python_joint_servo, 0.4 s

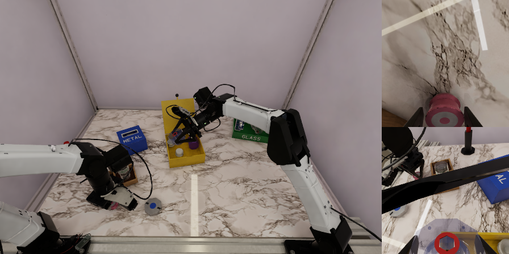R joints 39 140 127 -48 -58 -46, 350 52 158, -31 83 -46, 95 27 -15, 61. L joints -43 80 40 -51 0 68, 145 268 26, 0 0 -100, -94 35 0, 43. Camera -163 4 643, 76 -1 -65, 0 -100 2
right.servo_j([0.674, 2.439, 2.225, -0.842, -1.009, -0.805])
right.gripper.move(0.061)
left.servo_j([-0.750, 1.395, 0.700, -0.891, 0.008, 1.192])
left.gripper.move(0.043)

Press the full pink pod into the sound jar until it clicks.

right.servo_j([0.684, 2.323, 2.109, -0.937, -0.996, -0.458])
right.gripper.move(0.020)
left.servo_j([-0.751, 1.395, 0.699, -0.890, 0.008, 1.195])
left.gripper.move(0.000)
